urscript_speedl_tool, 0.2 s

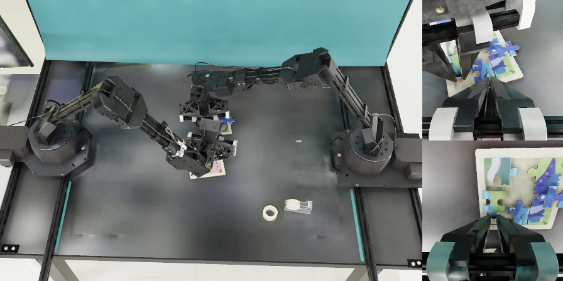R -13 1236 885, 2 100 -1, 100 -2 9, 6. L 23 1238 859, 22 42 88, 97 -3 -23, 0. Camera 1254, 0 83 56, 100 0 0

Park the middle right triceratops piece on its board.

speedl(in_tool([0.000, 0.000, 0.000, 0.00, 0.00, 0.00]), a=5) # right
rq_move(255) # right
speedl(in_tool([-0.001, 0.000, 0.001, 0.00, 0.00, 0.00]), a=5) # left
rq_move(255) # left
